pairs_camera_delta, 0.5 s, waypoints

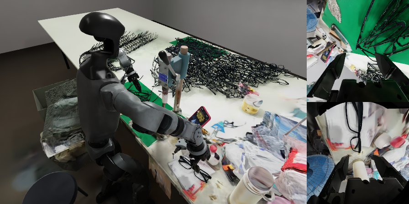R 182 230 633, 34 78 52, 69 -58 43, 59. L -75 -66 966, 46 87 17, -11 -13 99, 71. Camera 665, 0 -76 -65

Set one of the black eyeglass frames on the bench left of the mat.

R: position x=+0 y=+0 z=+0 grip=+1 | L: position x=-24 y=-32 z=+55 rotation rx=+14.3 ry=-4.8 rz=+1.1 grip=+1
